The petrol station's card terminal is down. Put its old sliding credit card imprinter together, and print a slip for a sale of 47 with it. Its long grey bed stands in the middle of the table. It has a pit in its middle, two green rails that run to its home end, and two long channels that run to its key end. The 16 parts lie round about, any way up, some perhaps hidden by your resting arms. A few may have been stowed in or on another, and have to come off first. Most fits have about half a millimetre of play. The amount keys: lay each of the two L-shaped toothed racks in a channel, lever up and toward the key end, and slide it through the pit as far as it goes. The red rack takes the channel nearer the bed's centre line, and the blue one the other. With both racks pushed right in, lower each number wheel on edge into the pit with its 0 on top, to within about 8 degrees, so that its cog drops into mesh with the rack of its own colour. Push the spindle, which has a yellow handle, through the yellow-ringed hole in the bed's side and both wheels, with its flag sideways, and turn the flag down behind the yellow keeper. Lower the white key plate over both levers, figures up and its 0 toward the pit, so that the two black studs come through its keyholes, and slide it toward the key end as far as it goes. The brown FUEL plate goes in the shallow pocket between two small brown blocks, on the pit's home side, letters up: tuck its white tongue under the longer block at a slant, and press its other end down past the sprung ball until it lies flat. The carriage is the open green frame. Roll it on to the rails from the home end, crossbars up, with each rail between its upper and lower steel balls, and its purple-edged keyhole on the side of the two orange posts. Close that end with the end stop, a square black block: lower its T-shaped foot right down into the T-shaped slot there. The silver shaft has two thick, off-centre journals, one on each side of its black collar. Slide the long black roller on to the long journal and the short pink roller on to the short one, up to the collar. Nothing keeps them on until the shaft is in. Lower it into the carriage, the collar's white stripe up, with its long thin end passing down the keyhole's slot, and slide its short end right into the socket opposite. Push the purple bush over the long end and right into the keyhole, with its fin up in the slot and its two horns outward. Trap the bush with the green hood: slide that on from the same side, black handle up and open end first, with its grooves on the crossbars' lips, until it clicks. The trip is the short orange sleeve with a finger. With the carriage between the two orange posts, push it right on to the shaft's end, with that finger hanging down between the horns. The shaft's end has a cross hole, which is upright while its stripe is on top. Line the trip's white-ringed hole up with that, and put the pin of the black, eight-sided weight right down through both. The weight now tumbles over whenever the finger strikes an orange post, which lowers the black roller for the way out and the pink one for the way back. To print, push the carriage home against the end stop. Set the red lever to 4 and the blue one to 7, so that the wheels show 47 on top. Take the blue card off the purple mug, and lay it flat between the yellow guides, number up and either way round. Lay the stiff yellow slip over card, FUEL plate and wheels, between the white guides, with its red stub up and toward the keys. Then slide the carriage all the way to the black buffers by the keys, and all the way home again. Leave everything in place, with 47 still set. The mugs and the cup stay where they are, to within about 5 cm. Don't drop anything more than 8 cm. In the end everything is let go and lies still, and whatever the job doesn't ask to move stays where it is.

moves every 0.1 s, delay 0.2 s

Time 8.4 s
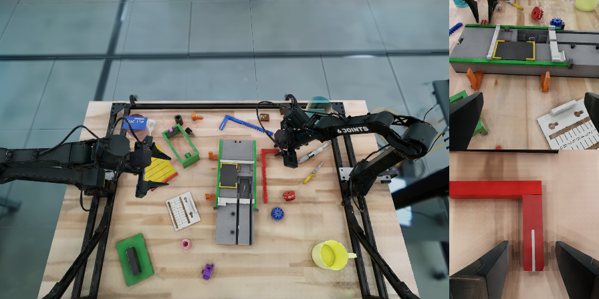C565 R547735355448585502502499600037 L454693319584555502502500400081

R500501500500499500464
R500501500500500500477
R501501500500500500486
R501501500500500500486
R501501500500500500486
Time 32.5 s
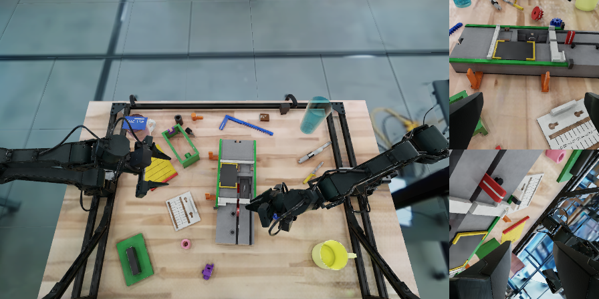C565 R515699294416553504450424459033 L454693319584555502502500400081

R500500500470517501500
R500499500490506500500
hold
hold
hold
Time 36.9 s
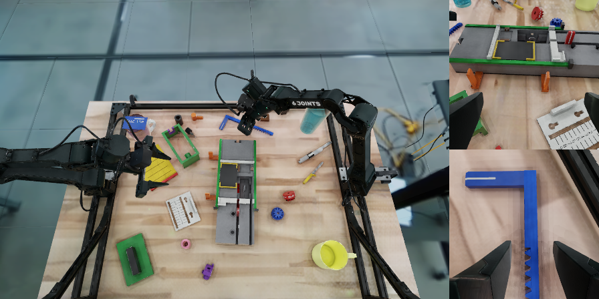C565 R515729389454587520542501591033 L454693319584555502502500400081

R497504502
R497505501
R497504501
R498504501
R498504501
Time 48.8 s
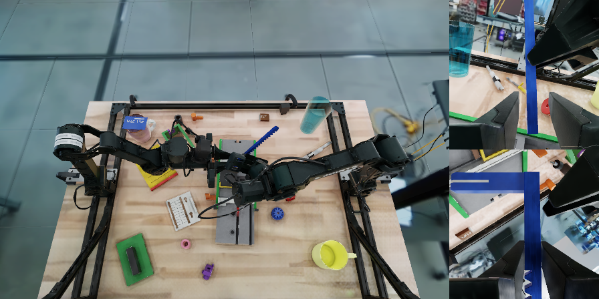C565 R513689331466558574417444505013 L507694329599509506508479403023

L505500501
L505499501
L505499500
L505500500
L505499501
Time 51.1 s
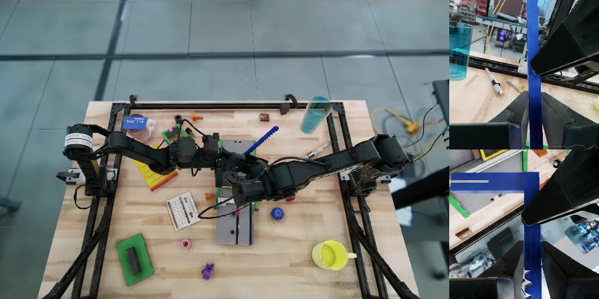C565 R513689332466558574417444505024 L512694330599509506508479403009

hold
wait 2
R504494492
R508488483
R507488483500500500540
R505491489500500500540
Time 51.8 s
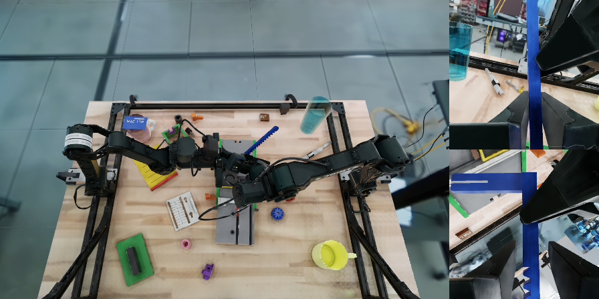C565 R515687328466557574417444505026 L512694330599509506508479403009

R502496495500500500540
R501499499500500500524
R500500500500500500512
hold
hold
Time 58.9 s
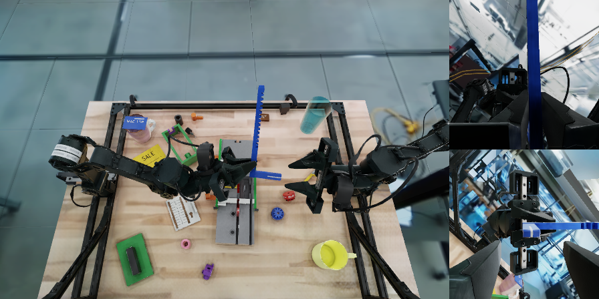C565 R533645299401488497507423564038 L516639305588456518483436426009

R495500499
R496500500
R495499500
R495499500
R495498499
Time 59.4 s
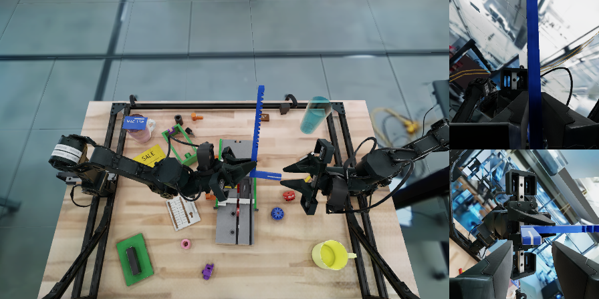C565 R530645298401487499510423563031 L516639305588456518483436426009

R495499500
R495499500
R496499500
R496498499
R496499500
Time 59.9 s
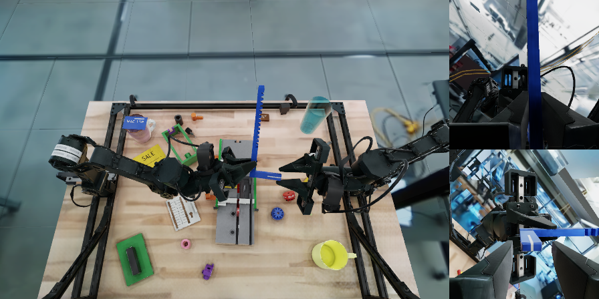C565 R528644298401487499510423563031 L516639305588456518483436426009

R496499499
R496499500
R495499499
R495499499
R497499500
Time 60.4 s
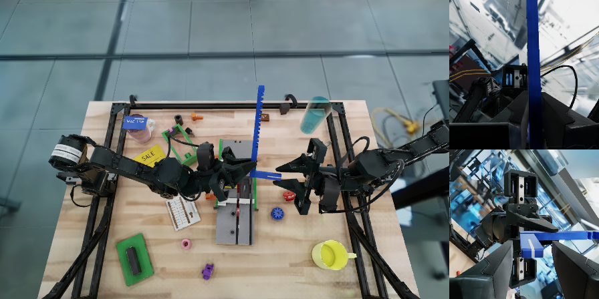C565 R526644298401487499510423563031 L516639305588456518483436426009

R499499500500500500470
R499500500500500500470
R499500499500500500482
R500500499500499500485
R500500500500500500485
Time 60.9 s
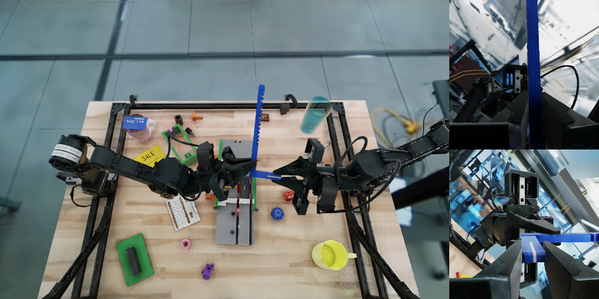C565 R525644298401487499510423563017 L516639305588456518483436426009

R500500500500500500485
hold
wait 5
L500501500500500501514
L500500500500500500514
L500500500500500500512
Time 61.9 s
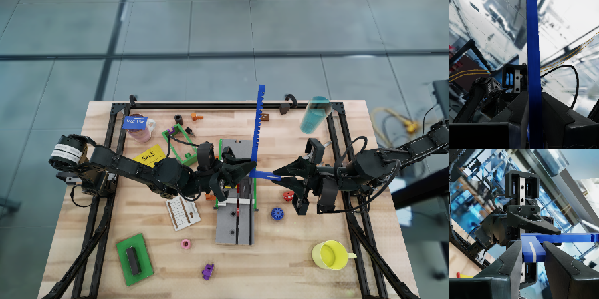C565 R525644298401487499509423563016 L516639305588456518483436426010

hold
hold
hold
hold
L497501499
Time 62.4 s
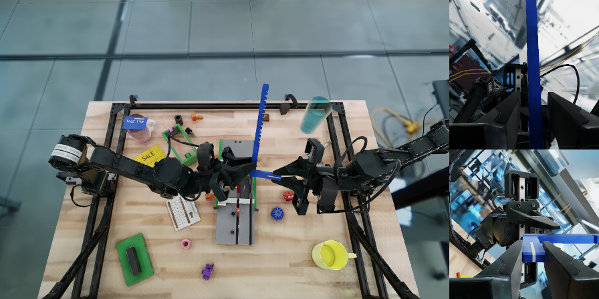C565 R525644298401487499509423563016 L516639305588456518483436425021

L495503499
L494504498
L494503499
L495502499
L495502499
L496503499
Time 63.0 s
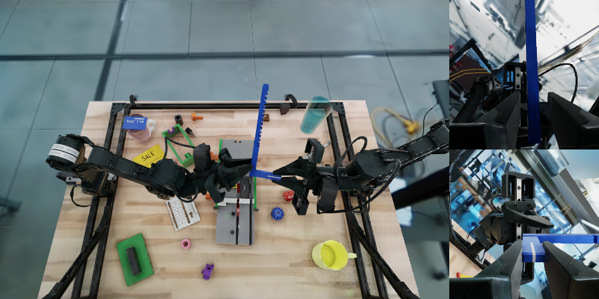C565 R525644298401487499509423563016 L513640305588456518483436426022

L496503499
L496503500
L496502500
L496502499500500500540
L496503499500500500540
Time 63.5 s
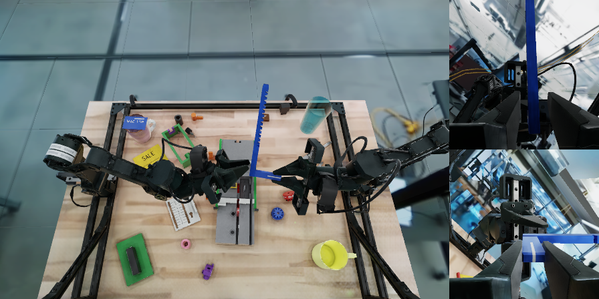C565 R525644298401487499509423563016 L511641305588456518483436426022

L495502499500500500540
L495502499500500500528
L496502499500500500516
L498502500500500500506
hold
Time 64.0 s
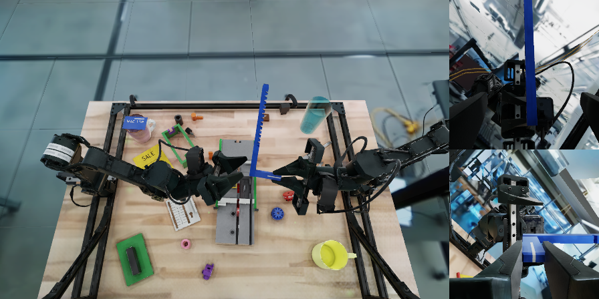C565 R525644298401487499509423563016 L509642304588456517483436425079

hold
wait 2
L499500501501500502500
L498501503504499504500
L497502505506498506500
L496504506508498509500
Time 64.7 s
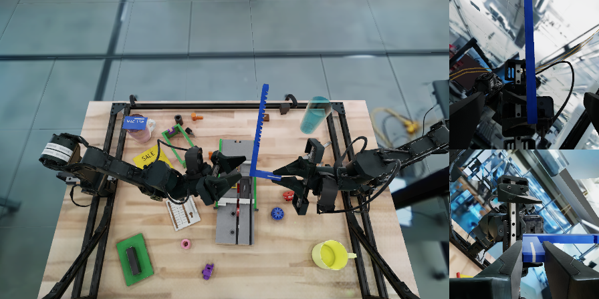C565 R525644298401487499509423563016 L508642304589458517484437424080

L494505507509499511500
L492508509510498512500
L489510510511498513500
L486513510512499515500
L483516511513500516500
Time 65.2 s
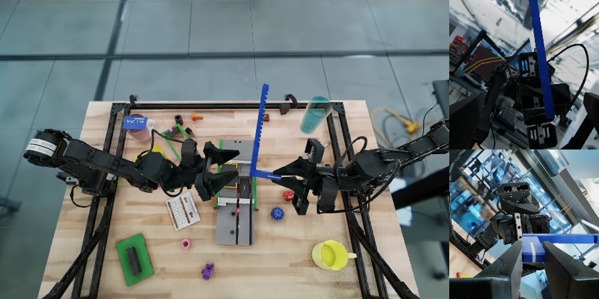C565 R525644298401487499509423563016 L505645308595472514497448415080

L480519511513500516500
L477522511513500517500
L474524511512501518500
L470528510512502518500
L467530510511502518500
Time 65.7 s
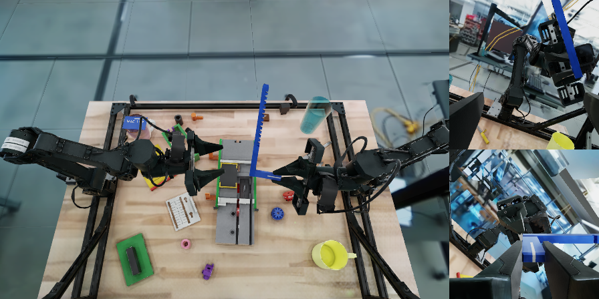C565 R525644298401487499509423563016 L494654314599498510509468406080

L466531508510503518500
L465532507509504517500
L463533505509504516500
L463533504508504516500
L464532502506504515500
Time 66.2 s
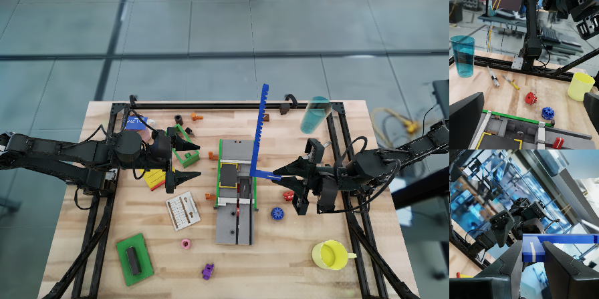C565 R525644298401487499509423563016 L477669318596526506510487401080

L466531502505504514500
L468528500504504512500
L471525500504504511500
L475521499503503509500
L480517499502503507500
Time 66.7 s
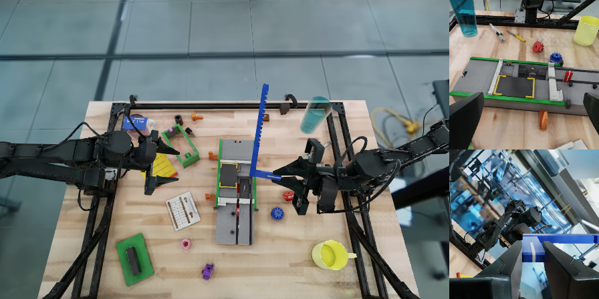C565 R525644298401487499509423563016 L460683318589546503505498400080

L486513499501502506500
L491508500500501504500
L496503499
L498501499
hold
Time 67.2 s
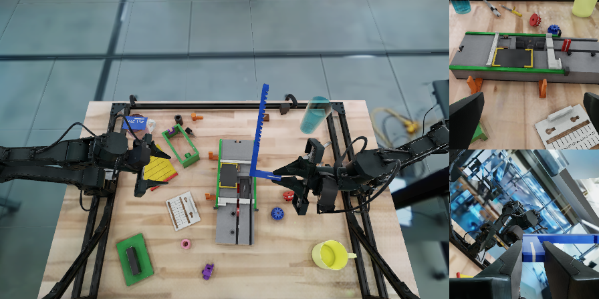C565 R525644298401487499509423563016 L454688318584554502502500400080

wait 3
R506488502
R513476503
R516471504
R515474503
R508485502
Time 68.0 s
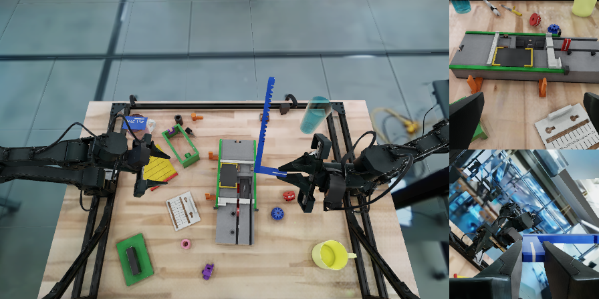C565 R529636299401487498509423563016 L454688318584554501502500400080

R503495500
hold
hold
hold
hold
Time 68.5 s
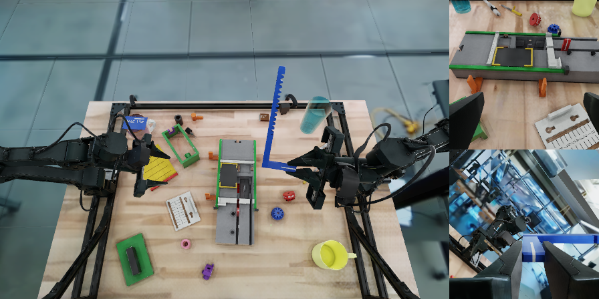C565 R531632299401486498510423563016 L454688318584554501502500400080

R499501499499500499490
R495503496498498497490
R491504491496496495490
R487508486493494492490
R484513481490492489490
R481516478488491486490
R480520475486492483490
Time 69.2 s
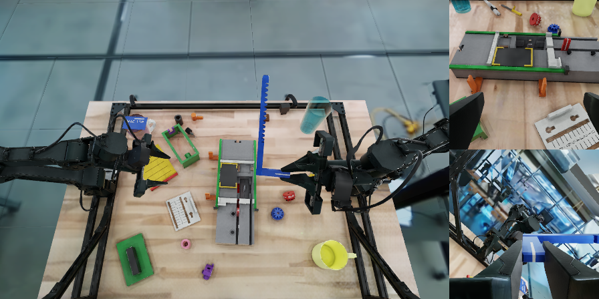C565 R527636294400497492497429570016 L454688318584554501502500400080

R480524473485492480490
R481527472483493478490
R483529472482494476490
R485533471481496473490
R487535471480498471490
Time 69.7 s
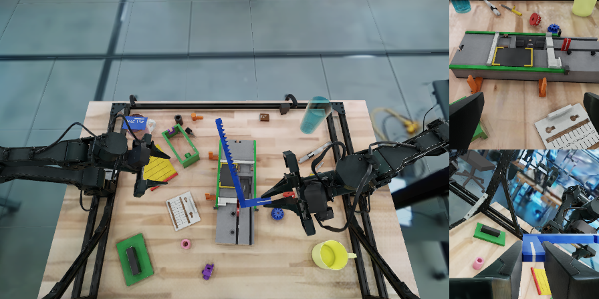C565 R517649281407527477467457584016 L454688318584554501502500400080

R490537471481500470490
R494536473482503470490
R498536476483505469490
R500534478484507469490
R503533480485508470490
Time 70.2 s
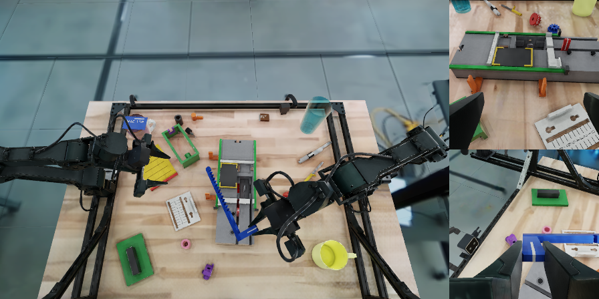C565 R513667268429562466461506592016 L454688318584554501502500400080

R504530482487510471490
R506526484489510473490
R507522486492509476490
R506519489494508480490
R506515491495507483490
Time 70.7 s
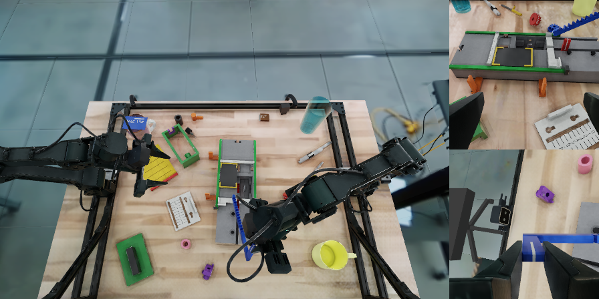C565 R516681259458581460488539591016 L454688318584554501502500400080

R504510494496506488490
R503506497498504493490
R501502498500502497490
hold
hold
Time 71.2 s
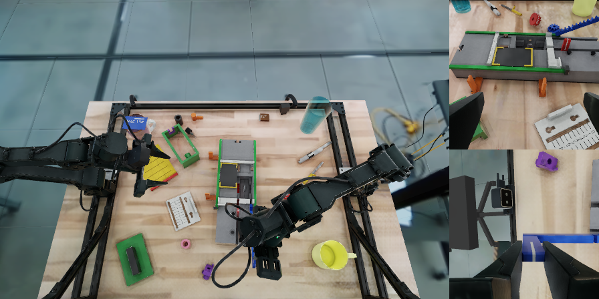C565 R517686257469586459503544590016 L454688318584554501502500400080

hold
hold
R501502501
R500504500
R500505500
R500504501
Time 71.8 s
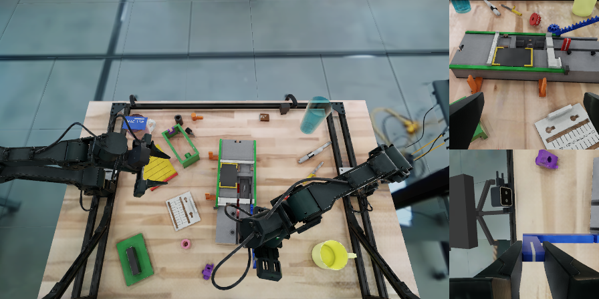C565 R518687257470586459503544590016 L454688318584554501502500400080

R500504500
R500504501
R500503501
R500503500
R500504500
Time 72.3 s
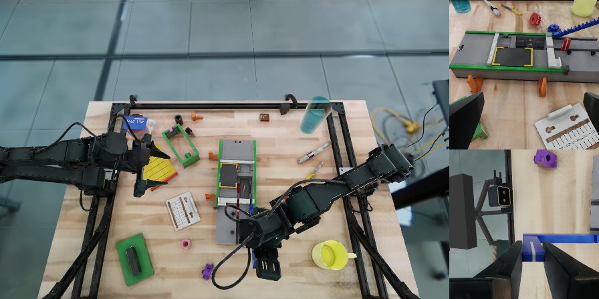C565 R518689257470586459503544590016 L454688318584554501502500400080

R500504500
R500504500
R500503501
R500503501
R500504501
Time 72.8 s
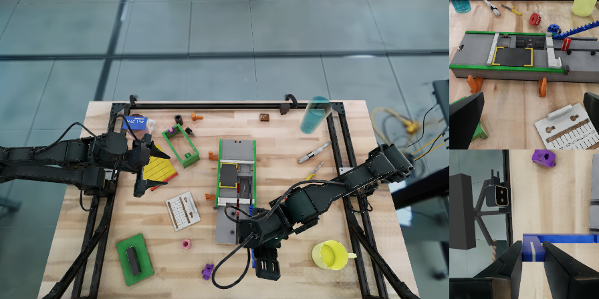C565 R518691257470586460503543590016 L454688318584554501502500400080

R500504500
hold
hold
hold
hold
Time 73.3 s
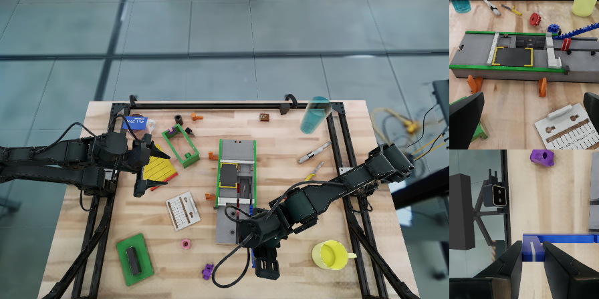C565 R517692257470586460504543590016 L454688318584554501502500400080

R499505499502501501490
R500511496505501501490
R500515495506500500490
R500515495506500499490
R499511496505500499490
R499510496505500500490
R500512496506500500490
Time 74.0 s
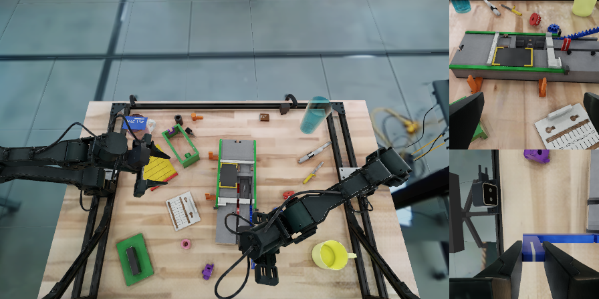C565 R518698255469589467503535593016 L454688318584554501502500400080

R500515495506501500490
R499514495506501500490
R499511496505500499490
R499511497505500499490
R500513497506501500490
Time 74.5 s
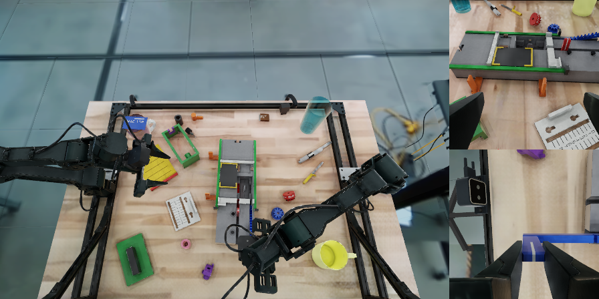C565 R517704253469592476504526596016 L454688318584554501502500400080

R500515497507501500490
R500516498507500499490
R500516498507500499490
R500514498506500499490
R500513497505500500490
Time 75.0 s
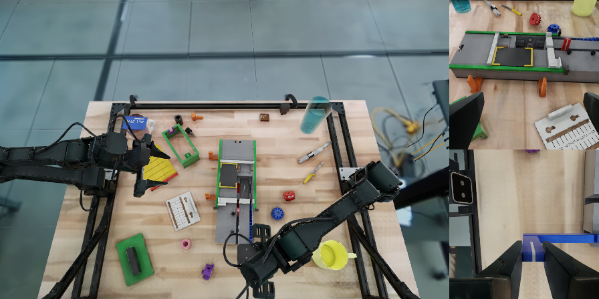C565 R517710251470594486504516599016 L454688318584554501502500400080

R500514498506500500490
R500515498507500499490
R499516497507500499490
R499516497507501499490
R500514498506501500490
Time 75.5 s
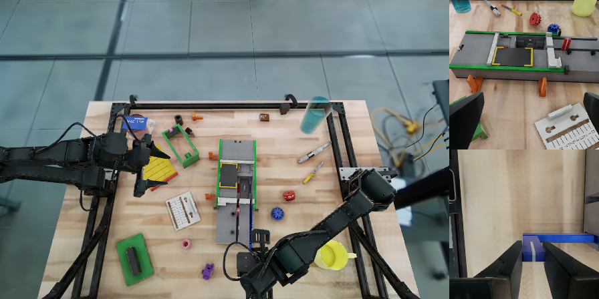C565 R517717250470595496504505600016 L454688318584554501502500400080

R500506505
R501502511
R501502516
R501502516
R501502517
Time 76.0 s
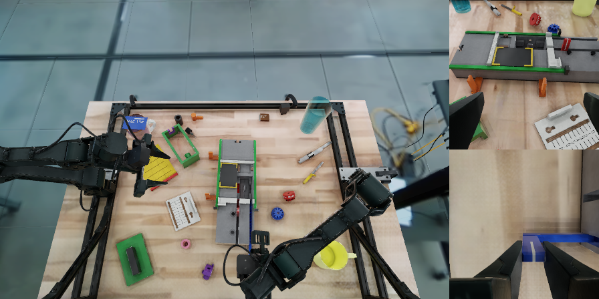C565 R518720252470595501504501600016 L454688318584554501502500400080

R500502518
R501502516
R501501514
R501501515
R501501516
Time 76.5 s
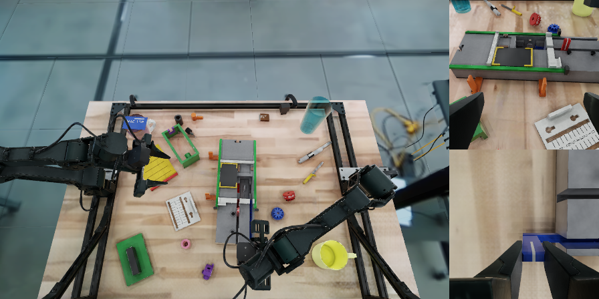C565 R518721260470595501505500600016 L454688318584554501502500400080

R501501515
R501501515
R501501509
R500500509
R500501512
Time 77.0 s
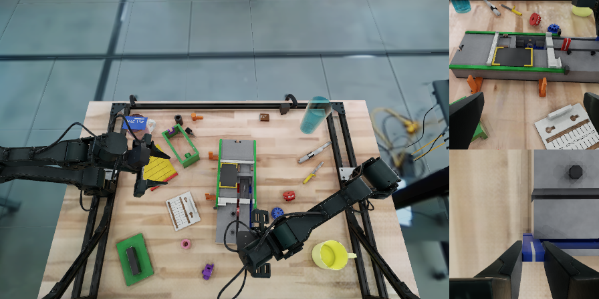C565 R518721268470596501505500600016 L454688318584554501502500400080

R501501515
R501501515
R501500510
R501501510501500499514
R501501512
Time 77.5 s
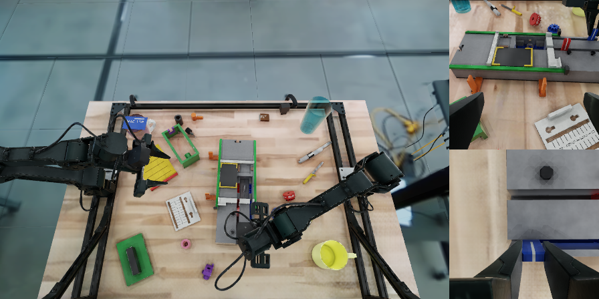C565 R518720274470596501505500600016 L454688318584554501502500400080

R501501515
R501501515500500500492
R501501512500499500491
R501501511500500500494
R501501510
